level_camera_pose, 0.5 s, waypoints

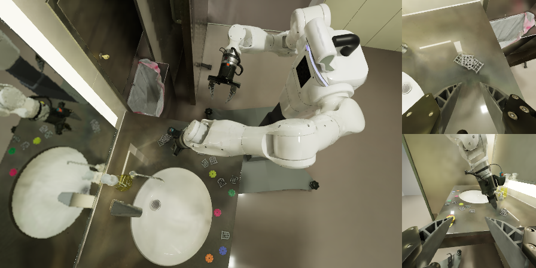R 82 929 464, -26 26 -93, -96 0 27, 58. L -110 1029 298, -38 90 20, 44 -1 90, 40. Camera 1071, 0 95 31, 100 0 0
R521732366474526407404500527058 L472757324462590520544499590040

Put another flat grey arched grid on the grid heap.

R521732366473526407404500528058 L498759317461590517536498593041
